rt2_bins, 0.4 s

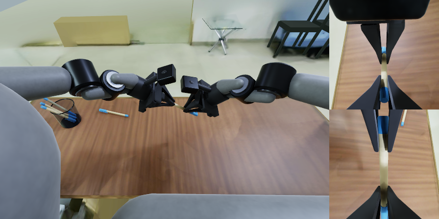R 436 -8 161, 18 65 -74, 97 1 25, 8. L 426 45 200, 16 -77 -61, -96 1 -26, 8. Base. Camera 66 61 538, 70 1 -72, 1 -100 0

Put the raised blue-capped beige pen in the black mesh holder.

0 130 128 129 128 126 127 153 127 129 128 128 129 129 255 128 128 128
